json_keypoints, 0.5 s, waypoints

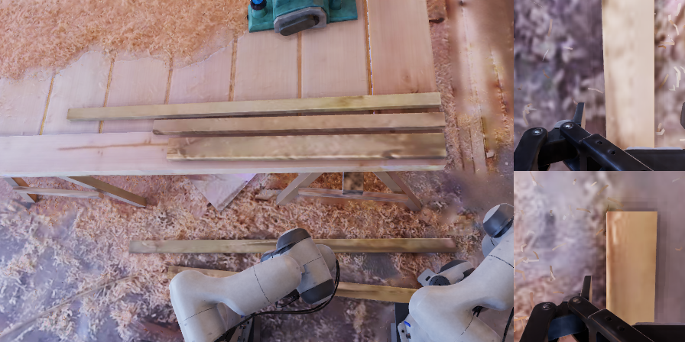R 129 -474 78, -4 -25 -97, -100 5 3, 88. L 155 124 78, -4 20 -98, 99 -10 -6, 88. Camera -5 -9 1986, 33 16 -93, 5 -99 -15
{"right": {"points": [133.1, -443.9, 194.4, 182.2, -476.5, 76.8, 74.8, -470.6, 79.6]}, "left": {"points": [159.1, 101.0, 196.0, 208.2, 119.2, 75.3, 101.3, 129.8, 81.4]}}

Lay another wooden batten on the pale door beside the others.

{"right": {"points": [132.2, -435.6, 198.6, 180.9, -465.0, 80.1, 73.5, -459.5, 83.4]}, "left": {"points": [161.2, 101.4, 199.2, 212.1, 120.5, 79.5, 105.0, 126.8, 83.1]}}
